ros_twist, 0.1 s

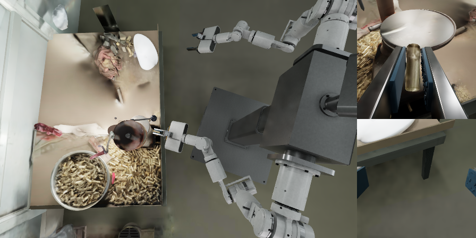R 526 -413 160, 76 1 -65, 0 -100 -2, 94. L 536 203 206, 90 6 -43, 7 -100 0, 14. Base. Camera 374 277 1466, 5 -15 -99, -94 -33 0

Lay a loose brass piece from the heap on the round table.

right_twist: {linear: {x: 0.000, y: 0.000, z: 0.000}, angular: {x: 0.00, y: 0.00, z: 0.00}}
right_gripper: {position: 0.094}
left_twist: {linear: {x: 0.014, y: -0.052, z: 0.036}, angular: {x: 0.00, y: 0.00, z: 0.00}}
left_gripper: {position: 0.000}
cmd_vel: {linear: {x: 0.000, y: 0.000}, angular: {z: 0.00}}
